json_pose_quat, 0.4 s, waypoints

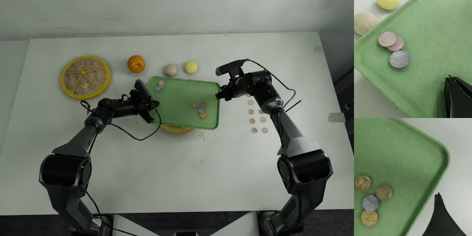R 457 -170 126, 34 16 -93, 40 -92 -2, 35. L 433 104 81, 38 -65 -66, -86 -51 0, 0. Camera 55 14 912, 36 1 -93, -2 -100 -2
{"right": {"position": [0.457, -0.170, 0.126], "rotation": [0.047, -0.961, -0.199, -0.185], "gripper": 0.035}, "left": {"position": [0.433, 0.104, 0.081], "rotation": [0.206, 0.792, -0.451, 0.357], "gripper": 0.000}}

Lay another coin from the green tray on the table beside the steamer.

{"right": {"position": [0.395, -0.085, 0.131], "rotation": [0.008, -0.987, -0.051, -0.155], "gripper": 0.034}, "left": {"rotation": [0.206, 0.791, -0.451, 0.357]}}
